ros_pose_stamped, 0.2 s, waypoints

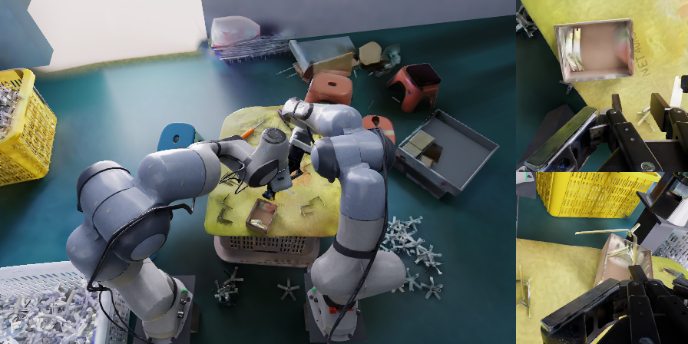R 402 -134 128, -83 40 -38, 25 89 39, 1. L 332 -97 182, -2 -4 -100, 88 -47 1, 35. Camera -190 -26 1188, 52 -1 -85, -2 -100 0
right_pose: {position: {x: 0.4020, y: -0.1338, z: 0.1278}, orientation: {x: -0.006, y: -0.832, z: -0.239, w: 0.501}}
right_gripper: {position: 0.0014}
left_pose: {position: {x: 0.3322, y: -0.0970, z: 0.1817}, orientation: {x: 0.858, y: 0.514, z: -0.018, w: 0.014}}
left_gripper: {position: 0.0354}

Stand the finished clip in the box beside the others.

right_pose: {position: {x: 0.3958, y: -0.1072, z: 0.1170}, orientation: {x: 0.099, y: -0.754, z: -0.353, w: 0.546}}
right_gripper: {position: 0.0000}
left_pose: {position: {x: 0.3511, y: -0.1161, z: 0.1771}, orientation: {x: 0.863, y: 0.498, z: 0.043, w: 0.075}}
left_gripper: {position: 0.0359}
